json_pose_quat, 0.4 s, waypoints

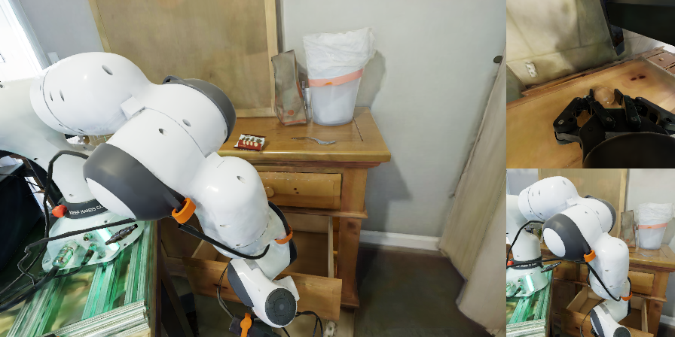R 317 -72 -398, -3 65 -76, -74 49 45, 53. Camera 224 -584 354, 24 85 -47, 94 -32 -11
{"arm": {"position": [0.317, -0.072, -0.398], "rotation": [0.129, -0.386, 0.854, 0.325], "gripper": 0.053}}

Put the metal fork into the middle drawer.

{"arm": {"position": [0.318, -0.070, -0.399], "rotation": [0.129, -0.380, 0.857, 0.323], "gripper": 0.070}}
